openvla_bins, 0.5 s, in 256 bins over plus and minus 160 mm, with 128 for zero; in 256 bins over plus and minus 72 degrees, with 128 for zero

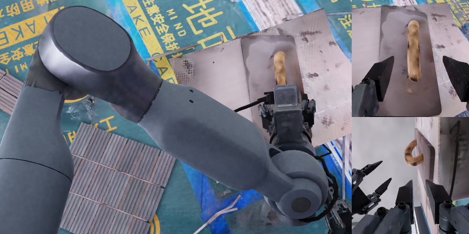R 304 129 892, -27 -87 42, 4 43 90, 17. L 224 -44 880, 17 -48 86, 96 -9 -25, 60. Camera 1176, 0 -35 -94

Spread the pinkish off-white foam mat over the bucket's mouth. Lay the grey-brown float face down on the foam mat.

done
